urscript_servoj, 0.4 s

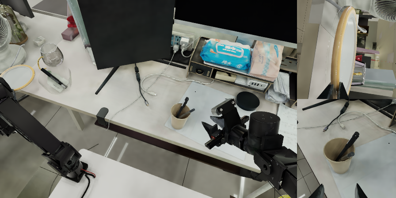R joints 30 59 32 -2 -21 -13, 258 -84 168, 51 72 -48, 81 -58 0, 34. L joints 83 125 47 66 51 -82, 185 738 51, 84 52 -17, 14 11 98, 6. Camera -137 -28 726, 58 23 -78, 36 -93 0
servoj([0.5159, 1.0307, 0.5537, -0.0338, -0.3687, -0.2233]) # right
rq_move(157) # right
servoj([1.4485, 2.1786, 0.8131, 1.1486, 0.8877, -1.4306]) # left
rq_move(237) # left

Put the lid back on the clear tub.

rq_move(158) # right
servoj([1.4586, 2.1320, 0.8029, 1.1092, 0.9089, -1.4204]) # left
rq_move(255) # left
